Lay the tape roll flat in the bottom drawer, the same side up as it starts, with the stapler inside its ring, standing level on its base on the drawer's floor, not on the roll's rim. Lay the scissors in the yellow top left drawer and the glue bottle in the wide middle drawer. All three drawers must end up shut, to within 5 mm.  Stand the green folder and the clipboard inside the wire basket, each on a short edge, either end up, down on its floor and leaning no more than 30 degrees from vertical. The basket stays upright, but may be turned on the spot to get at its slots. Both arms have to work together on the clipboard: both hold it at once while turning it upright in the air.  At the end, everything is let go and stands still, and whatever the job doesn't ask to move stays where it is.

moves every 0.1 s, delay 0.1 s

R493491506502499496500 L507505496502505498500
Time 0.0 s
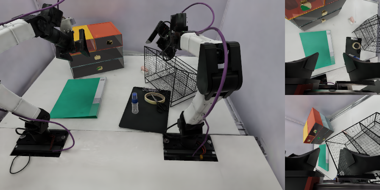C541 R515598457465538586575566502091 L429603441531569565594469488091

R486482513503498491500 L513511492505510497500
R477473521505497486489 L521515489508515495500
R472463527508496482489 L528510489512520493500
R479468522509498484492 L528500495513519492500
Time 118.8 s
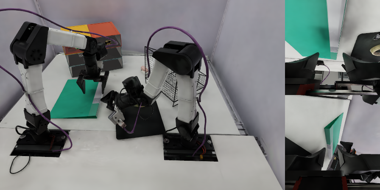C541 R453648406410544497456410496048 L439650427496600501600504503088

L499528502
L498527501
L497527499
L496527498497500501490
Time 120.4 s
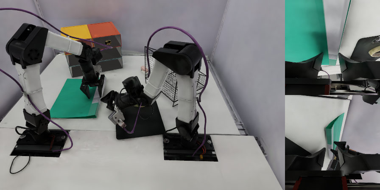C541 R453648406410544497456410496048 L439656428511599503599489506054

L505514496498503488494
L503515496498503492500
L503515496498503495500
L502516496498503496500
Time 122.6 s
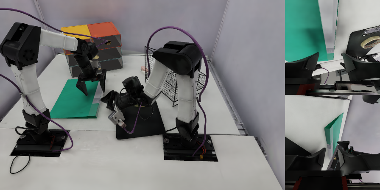C541 R453648406410544497456410496048 L441648429521598502598479505088

L492503521497501514500
L490509516495501515500
L490509509495502513500
L492507507495502511500
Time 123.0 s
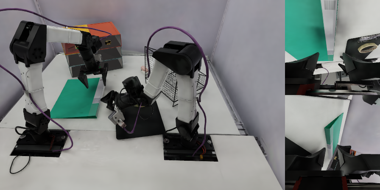C541 R453648406410544497456410496048 L441645438511599504599488506088

L494507505496502509500
L495507505496502509500
L495508504496502508500
L496508505496502508500
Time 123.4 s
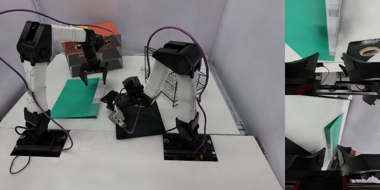C541 R453648406410544497456410496048 L440645441503600503600496506088

L496508505497502507500
L496508503497502506500
L497509500497501504500
L498509498497501503500
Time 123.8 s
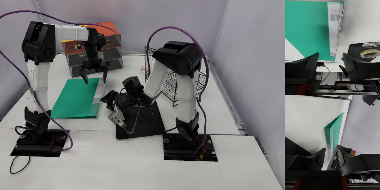C541 R453648406410544497456410496048 L439645444498600503600501505088

L499509498497501502500
L499509498497502502500
L499509498497502502500
L500508499497501501500
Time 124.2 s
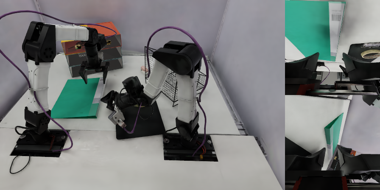C541 R453648406410544497456410496048 L438645443497600502600503505088

L500505499
hold
hold
hold
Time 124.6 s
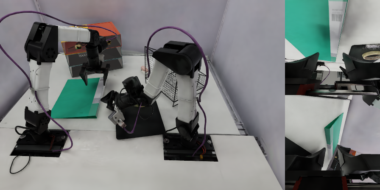C541 R453648406410544497456410496048 L438647443496600500600504505088

hold
L500510500
L500521500
L500528500500501500500
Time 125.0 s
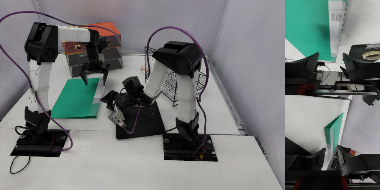C541 R453648406410544497456410496048 L438647443496600500600504504088

L500533499
L500526500
L500523501
L500520501
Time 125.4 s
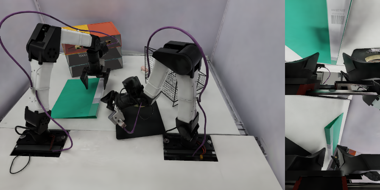C541 R453648406410544497456410496048 L438654442495600498600505503088

L500520500
L500520499500500500490
L500520499500500500490
L499517499500500500492
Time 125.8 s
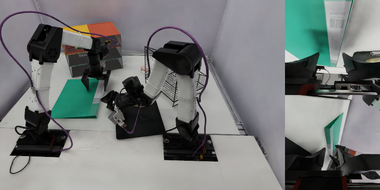C541 R453648406410544497456410496048 L438657443496600499600504503082

L500514498500500498489
L501511498500500496489
L502510498500499492488
L504510498500499488493
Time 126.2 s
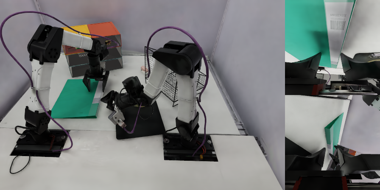C541 R453648406410544497456410496048 L438658443495600500600505503069

L505510498499499485490
L505510498499500484493
L506510498498500483490
L506511498499500483493
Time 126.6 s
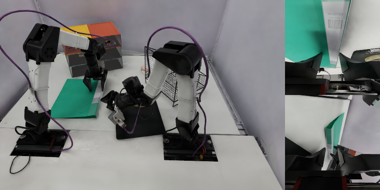C541 R453648406410544497456410496048 L438657443505600501600495503060

L506511498499500484488
L506511498499500485492
L505512498499500488494
L504513498499500492500
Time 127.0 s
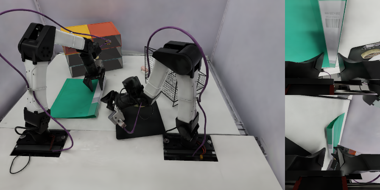C541 R453648406410544497456410496048 L439656443517599501598483503049

L503514498499500494500
L503514498499500496500
L502515498499500496500
L502515498499500497500
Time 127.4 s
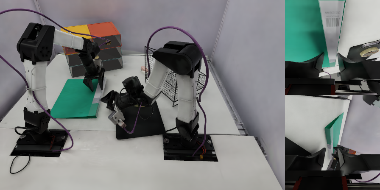C541 R453648406410544497456410496048 L440656443520598501598480503048

L502515498499500497500
L502515498499500497500
L501515499499500497500
L501515499499500497500
L501515499499500497500
L502515498499500497500
L502515498499500497500
R499501500499499499500 L502509498499500497513
R498502499 L501503498499500497513
R498502499 L500496498499500498524
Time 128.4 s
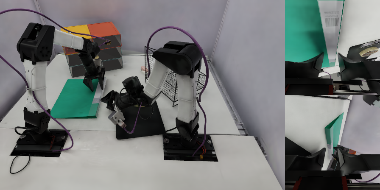C541 R454648406410544497456410496048 L441655443522598501598478503055

R497500500 L498490498499500499516
R497499500 L497482498499500500524
R497499500 L497474499500500500514
R497499500 L497476490501499504510
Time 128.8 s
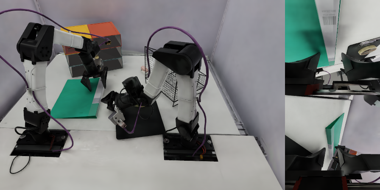C541 R454649406411545497455411497048 L441653443522597499597478503083

R497499500 L496482479501499508500
R497498500 L494486469501499512500
R497498500 L495490464500498513500
R497497500 L493494465500497513500
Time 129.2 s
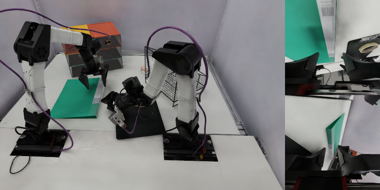C541 R454649406411545497455411497048 L441648438516599500599484500088

R498498499 L492497472500495512500
L491498478500495510500
L492498482500495509500
L493498484500495507500
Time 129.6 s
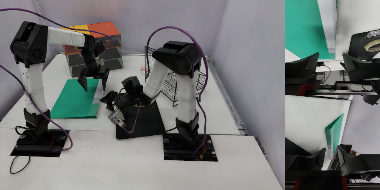C541 R453649406411545497455411497048 L441648431506600500600494499088

L493498484500495506500
L494498484501496506500
L494498484501496506500
L494498485501496506500
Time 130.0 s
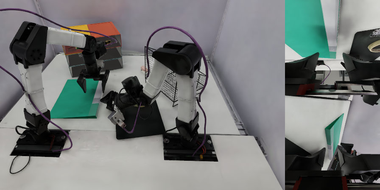C541 R453649406411545496455411497048 L440647428500600500600500500088

L494498488501496504500
L494498491500496503500
L494498494500496502500
L495499495500496502500
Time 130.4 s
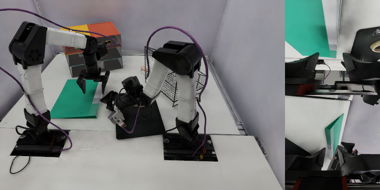C541 R453649406411545496455411497048 L440647425497600500600503500088

L496499495501496501500
L496499496501496501500
L497499496501497501500
L498499498
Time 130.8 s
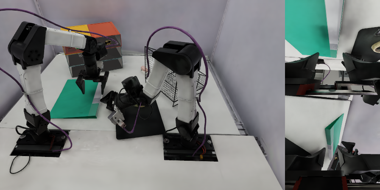C541 R453649406411545496455411497048 L439647425496600499600504502088

hold
hold
hold
hold
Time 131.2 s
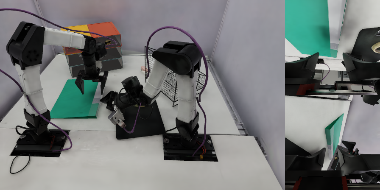C541 R453649406411545496455411497048 L438647424496600500600504504088

hold
L500511501
L500521501
L500528501
L502529504
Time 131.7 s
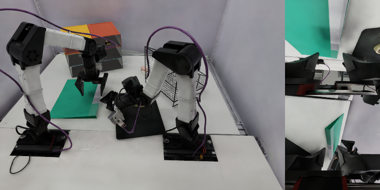C541 R453649406411545496455411497048 L438650423495600499600505504088

L503521507
L504521508
L503521507
L502522505
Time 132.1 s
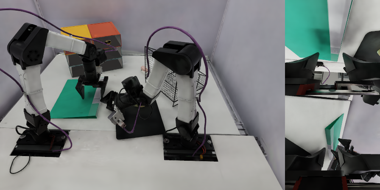C541 R453649406411545496455411497048 L438654423496600500600504504088

L501521503499500500490
L501518504499500500490
L502516504500500500493
L502513504499500498489
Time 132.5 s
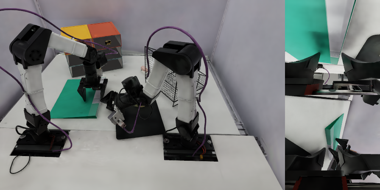C541 R453649406411545496455411497048 L438658423496600500600504504079

L502512503499500496489
L504511503499500492487
L505510503499501489493
L506510503499501486490
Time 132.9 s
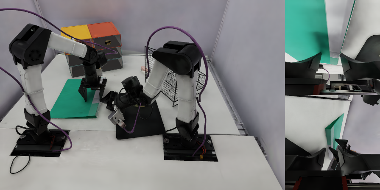C541 R453649406411545496455411497048 L438658423497600501600503504067

L506511503498501485493
L506511503498502484489
L506511503499502484492
L507511503499502485488
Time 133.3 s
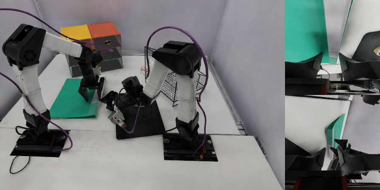C541 R453649406411545496455411497048 L439657423509600501599491505057

L506512503499503486492
L506513503499503489494
L504513503499503492500
L504514503499503495500
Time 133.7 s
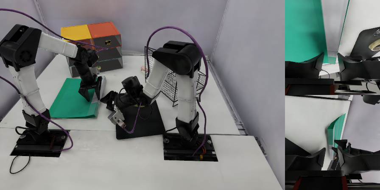C541 R453649406411545496455411497048 L439656423519598501598481506048

L504514503499503496500
L503515504499503497500
L502515503500503497500
L502515503500503498500
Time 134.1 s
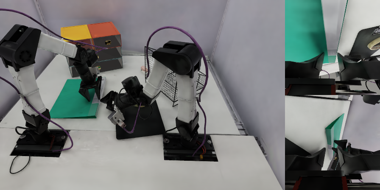C541 R453649406411545496455411497048 L440656423521598501598479506047

L502515503500503498500
L502515504499503498500
L501515504499503498500
L501515504499503498500
L502515504499503498500
L502515503499503498500
L502506504499503498500
L502497504499503498500
L499495506499503504516
L496494508499503511516
L493494513500503517530
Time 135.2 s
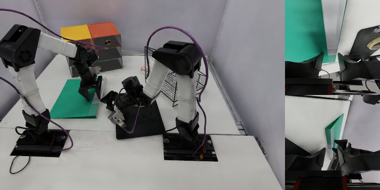C541 R453649406411545496455411497048 L440655423520598501598480506057

L491497513499502522520
L490504508498501520520
L488509505497500517508
L489515502497499511505
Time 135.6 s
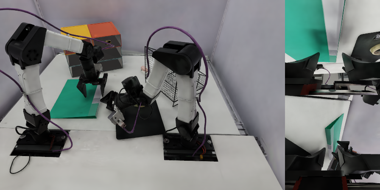C541 R453649406411545496455411497048 L439654427504600502600496503085

L493517503498499506500
L498516504
L499516504500499501493
L499518503499499501493
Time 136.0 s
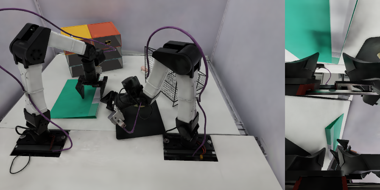C541 R453649406411545496455411497048 L436657426497600500600503503087

L500519503499499501494
L500516504
L501513503499500499487
L501513503499500497487
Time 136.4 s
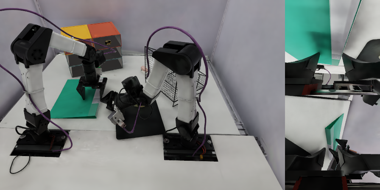C541 R453649406411545496455411497048 L436658426497600500600503503081

L502512503499500494484
L501513502499500492492
L502513502499500489489
L501513502498500487493
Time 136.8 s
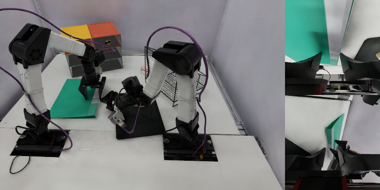C541 R453649406411545496455411497048 L437658426501600502600499503066

L501513502498501486489
L502513502498502486492
L503513502498502486487
L502514502498503487491
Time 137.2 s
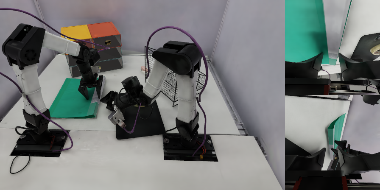C541 R453649406411545496455411497048 L438656426514599502599486506055

L502514502498503490494
L501515502499504494500
L501515502499504497500
L500516503500503498500
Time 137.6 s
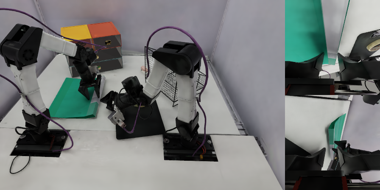C541 R453649406411545496455411497048 L439656426521598501598479506049

L499516503500503498500
L499516503500503499500
L498517503499503499500
L498517503499503500500
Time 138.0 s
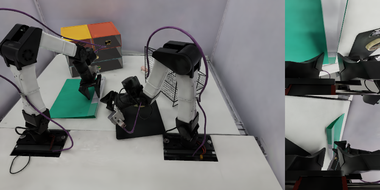C541 R453649406411545496455411497048 L439656426523597501597477506047

L498517503499503500500
L497517503499503500500
L497517503499503500500
L498517503499503500500
L498517503499503500500
L501517503499503504509
L504516503499503508509
L503518503499503514507
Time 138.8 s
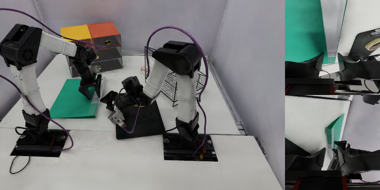C541 R453649406411545496455411497048 L440655426523597501597477506052

L499520503499502520500
L498520504499501523500
L498520504499499523500
L497520505499499522500
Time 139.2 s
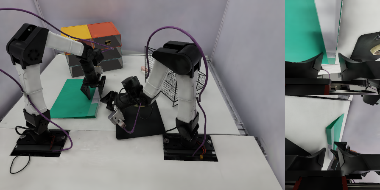C541 R453649406411545496455411497048 L440657426506600500600494502056

L497519505499498520500
L494517505499498514491
L492515505499498508491
R495503500 L492514505500498502491
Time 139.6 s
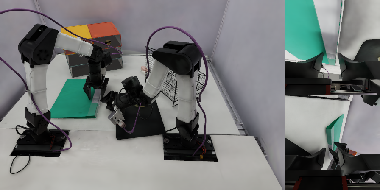C541 R453649406411545496455411497048 L440658426489599500599511502052

R490506500 L494513505499498498500
R486509501 L495513504499499494495
R482506503 L494513504499499492500
R479500508502502502500 L494513504499499490506
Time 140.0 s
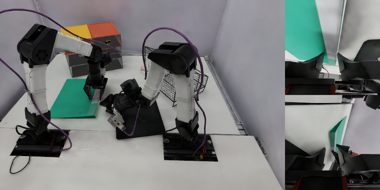C541 R452653403412547494453412497048 L439658426491600500600509503048

R478498509502502502500 L494513504499500489500
R480499509501503502500 L494513504499501489500
R483501508500503501500 L495513504498501489500
R484501507499503500500 L495513504498501490500
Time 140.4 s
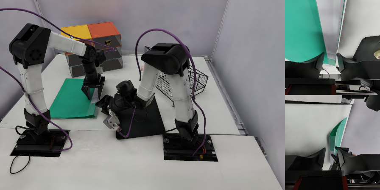C541 R446653404411545494455411494047 L439657426503600501600497504047

R485501506498503500500 L495513504498501491500
R484501506498504499500 L496513504499501493500
R483501506498504499500 L496514504499501496500
R487501506498504499500 L496514504
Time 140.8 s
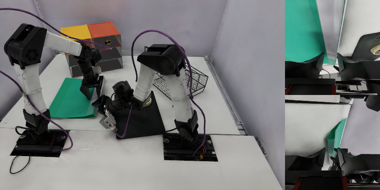C541 R442653404410544494456410493047 L439657426511599500599489504047

R487501506498503498500 L496514504
R489501506498503498500 L496514503
R487501506498503498500 L496514504
R490501505498503499500 L496514504
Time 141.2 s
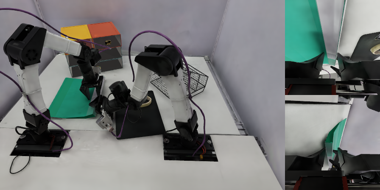C541 R439653404410544494456410493047 L439657426512599500599488504047

R491501506498503499500 L496514503
R491501506498503499500 L496514504
R489501506498503499500 L496514503
R489501505498503498500 L496514503
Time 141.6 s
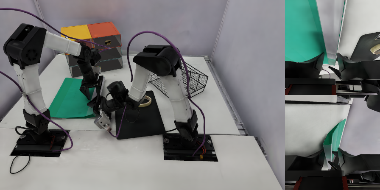C541 R437653404410544494457410494047 L439657426512599500599488504047

R491501505498503498500 L497514503
R492501505499503498500 L497514503
R493501504 L498514503
R494501504 L498514503
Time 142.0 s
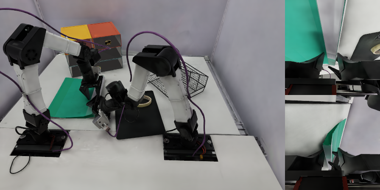C541 R436653404410544495456410495047 L438656426512599501599488504047

R494501504 L498514503
R494501504 L498514503
R495501504 L498514503
R495501504 L499514503
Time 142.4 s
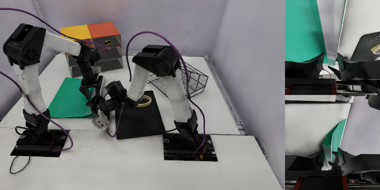C541 R435653404411545495456411495047 L438656426512599501599488503046

R496501503 L499515503
R498501503 L500515503
R500501502 L500515503
R501501502 L501515502
